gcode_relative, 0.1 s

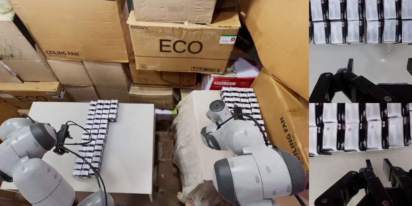R 468 -351 278, 0 -40 -92, -100 3 -1, 25. L 403 603 118, -1 -34 -94, -100 3 0, 87. Camera 27 41 1381, 49 2 -87, 4 -100 0

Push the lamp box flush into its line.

T1 G91 G1 X-0.8 Y0.7 Z13.9 A0.9 B0.1 C0.0 S65.5
T2 G91 G1 X0.0 Y0.0 Z0.0 A0.0 B0.0 C0.0 S87.6
